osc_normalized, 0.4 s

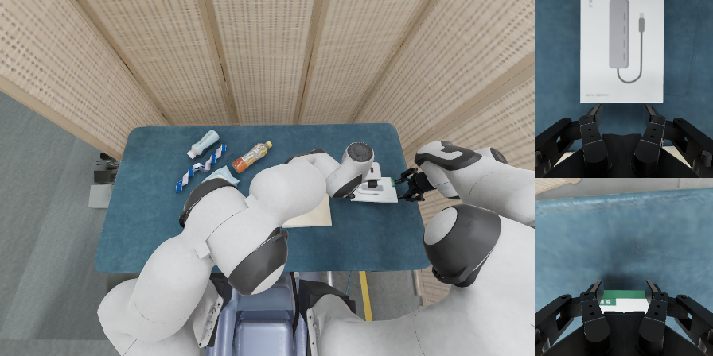R 510 -520 59, -1 23 -97, -100 -7 0, 55. L 495 -301 56, 1 -26 -97, -100 -7 1, 55. Camera 199 10 870, 34 5 -94, 12 -99 0

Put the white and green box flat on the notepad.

[0.003, -0.002, -0.001, 0.000, 0.000, 0.000, -0.29, 0.000, 0.000, -0.005, 0.000, 0.000, 0.000, -0.30]
